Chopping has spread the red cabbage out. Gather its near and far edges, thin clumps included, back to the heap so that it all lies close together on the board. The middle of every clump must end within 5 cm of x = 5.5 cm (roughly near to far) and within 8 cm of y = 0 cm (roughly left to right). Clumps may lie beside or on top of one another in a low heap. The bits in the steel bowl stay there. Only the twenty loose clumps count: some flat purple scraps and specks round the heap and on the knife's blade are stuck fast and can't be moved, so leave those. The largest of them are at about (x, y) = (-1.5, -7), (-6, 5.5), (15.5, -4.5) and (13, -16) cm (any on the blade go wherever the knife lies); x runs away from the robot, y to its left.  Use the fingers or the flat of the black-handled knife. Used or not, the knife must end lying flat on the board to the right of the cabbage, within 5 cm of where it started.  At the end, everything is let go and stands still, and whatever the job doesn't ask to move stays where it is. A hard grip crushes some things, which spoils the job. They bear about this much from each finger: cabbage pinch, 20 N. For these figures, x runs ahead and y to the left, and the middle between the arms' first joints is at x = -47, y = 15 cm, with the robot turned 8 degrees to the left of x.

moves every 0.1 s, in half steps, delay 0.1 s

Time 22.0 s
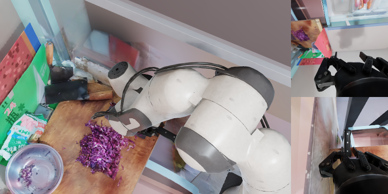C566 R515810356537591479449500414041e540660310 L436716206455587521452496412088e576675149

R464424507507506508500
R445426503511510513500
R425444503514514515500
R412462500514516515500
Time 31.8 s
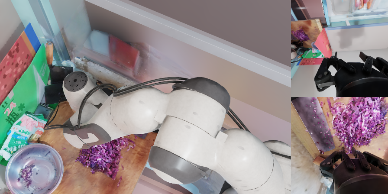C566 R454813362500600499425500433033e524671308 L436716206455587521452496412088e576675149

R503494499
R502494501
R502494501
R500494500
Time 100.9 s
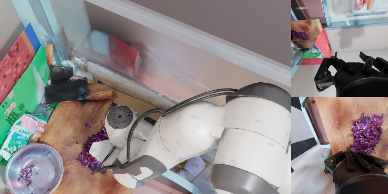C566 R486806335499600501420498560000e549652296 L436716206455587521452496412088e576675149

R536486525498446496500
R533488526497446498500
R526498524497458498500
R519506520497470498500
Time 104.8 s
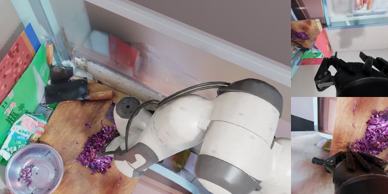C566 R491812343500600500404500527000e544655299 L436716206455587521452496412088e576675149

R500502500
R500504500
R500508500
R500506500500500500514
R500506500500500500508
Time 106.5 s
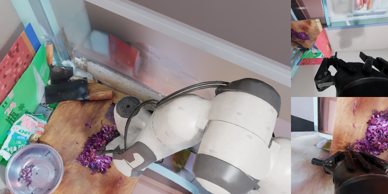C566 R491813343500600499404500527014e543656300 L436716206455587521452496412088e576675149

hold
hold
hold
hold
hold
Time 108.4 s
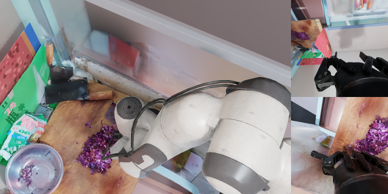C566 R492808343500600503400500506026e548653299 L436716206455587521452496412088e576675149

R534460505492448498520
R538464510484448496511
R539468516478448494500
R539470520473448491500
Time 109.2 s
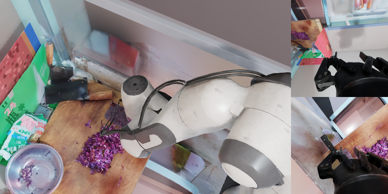C566 R502803346507599488411501455051e556651302 L436716206455587521452496412088e576675149

R535488536474448485500
R541494542476448482500
R545496546478448478500
R543498545479446476500
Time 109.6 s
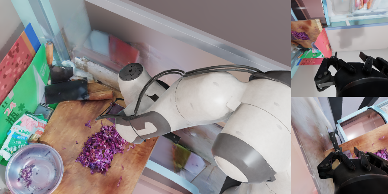C566 R507801349517597480425500434051e554652304 L436716206455587521452496412088e576675149

R540500543480446475500
R533504539481456473500
R528510535482466471500
R520516530487478479500
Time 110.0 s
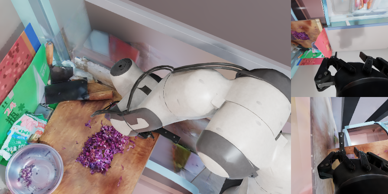C566 R512803352532592478443500418051e547655306 L436716206455587521452496412088e576675149

R514522524492486486500
R509516521494492490500
R506512517495496493500
R502508517
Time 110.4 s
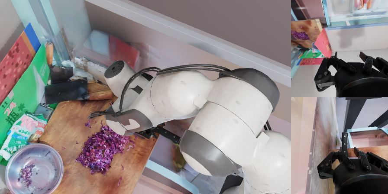C566 R514807353539589477449500414051e541659308 L436716206455587521452496412088e576675149

R500506516
R498508515
R497510514
R497510514
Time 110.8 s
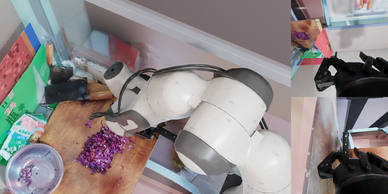C566 R515809354541588477449501414051e539660309 L436716206455587521452496412088e576675149

R494510515
R494508515
R492506514
R490502513
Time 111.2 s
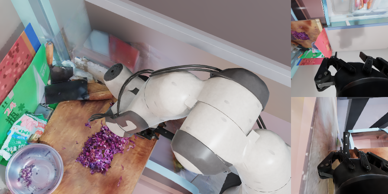C566 R516811354542588477450501414051e538661309 L436716206455587521452496412088e576675149

R490500513
R490498513
R490498513
R490498513
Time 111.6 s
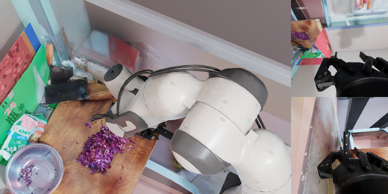C566 R516811354542588477450501413051e537661310 L436716206455587521452496412088e576675149

R493498512
R496498507
hold
hold
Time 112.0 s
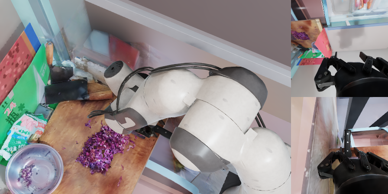C566 R514811356540588477449500414051e537662311 L436716206455587521452496412088e576675149

R500498496
R502496497
R502496497
R503496499
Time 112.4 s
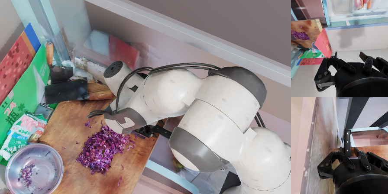C566 R514811356540588476450500414051e537662311 L436716206455587521452496412088e576675149

hold
hold
hold
R502498501502500501460
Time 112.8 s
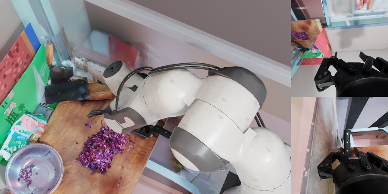C566 R514811355541588476450500414051e537662311 L436716206455587521452496412088e576675149

R502498501502500501460
R502498501502500501460
R502498501502500501463
R502498501502500501470
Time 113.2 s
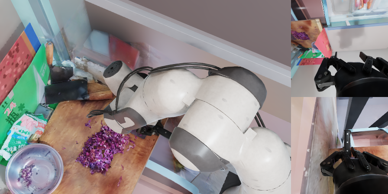C566 R514811355541588476450500414031e537662311 L436716206455587521452496412088e576675149

R502498501502500501470
R502498501502500501470
hold
hold
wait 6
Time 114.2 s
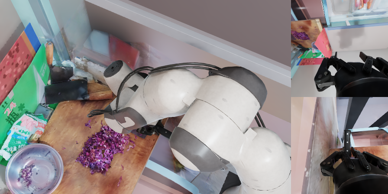C566 R515811356541588476449500414031e537662311 L436716206455587521452496412088e576675149

R497490501
R496482507
R490472513500496500490
R487466515
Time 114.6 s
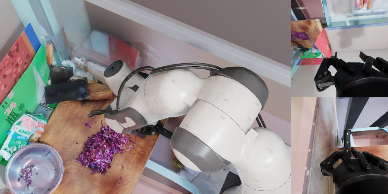C566 R514810356540589477450500414031e538661310 L436716206455587521452496412088e576675149

R477462519499490497490
R468462523498484496490
R461466528497480494490
R455472530496476495490
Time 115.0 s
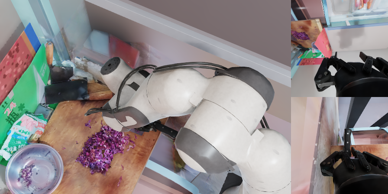C566 R511806358540590480454501411031e539660309 L436716206455587521452496412088e576675149

R454480531496476495490
R454488531495476493490
R454496531495478493490
R453502533495478493490
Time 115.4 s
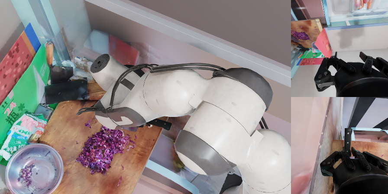C566 R505802362541590485463501407031e539660309 L436716206455587521452496412088e576675149

R451508534496478491490
R451508534496478491490
R451510534496478491490
R451512534496480491490
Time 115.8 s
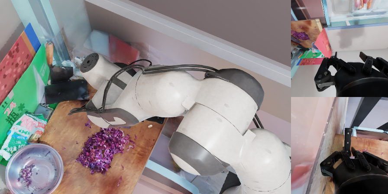C566 R499801366542590489472501404031e535662309 L436716206455587521452496412088e576675149

R451516534494480490490
R452522532493480492490
R452528532493480492490
R452532532495482493490
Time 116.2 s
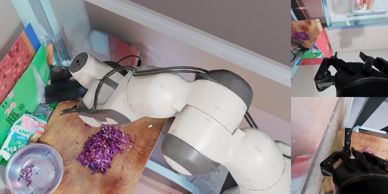C566 R492801370543590493481502402031e531666310 L436716206455587521452496412088e576675149

R453534530496482491490
R453536530494482490490
R455536530494484490490
R458536529493486492490
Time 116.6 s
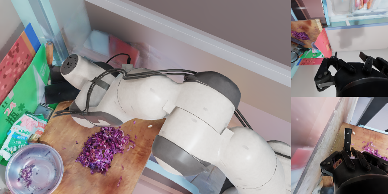C566 R486804373544590497488502401031e527670311 L436716206455587521452496412088e576675149

R468532523493488492490
R472530521493490492490
R476528518493492492490
R478526515495492493490
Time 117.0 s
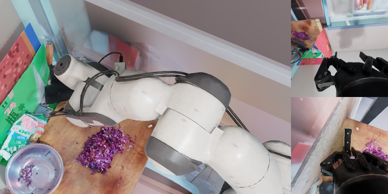C566 R482806376544590499494502400031e524673313 L436716206455587521452496412088e576675149

R480526514495492493490
R481526512495494493490
R485528510492494493490
R489530507492496493490
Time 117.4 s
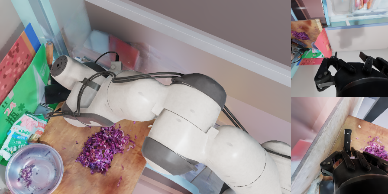C566 R479807377545590501496503400031e522675313 L436716206455587521452496412088e576675149

R493530505492498493490
R496530502492498493490
R496526502494498494490
R496524502494498494490
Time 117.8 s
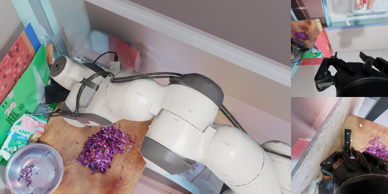C566 R479808378545589501497503400031e521677314 L436716206455587521452496412088e576675149

R495522501494498494490
R495522501494498494490
R495522501494498494490
R496520502494498494490
R496514502496498495490
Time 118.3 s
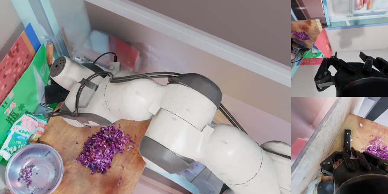C566 R479810378546589500497501400031e520678315 L436716206455587521452496412088e576675149

R497506501
hold
hold
hold
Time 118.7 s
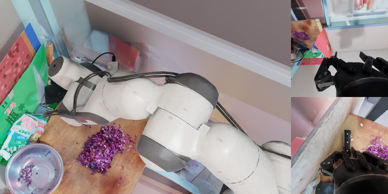C566 R478811378548588499498500400031e519680316 L436716206455587521452496412088e576675149

hold
R498500499502500501517
R498500499502500501517
R496486500502500501517
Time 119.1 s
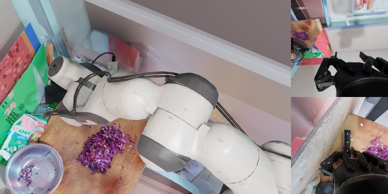C566 R478811378548588499498500400034e519680316 L436716206455587521452496412088e576675149

R496474500502502501509
R493454500502504504500
R493438496502506504500
R489430487504520509500
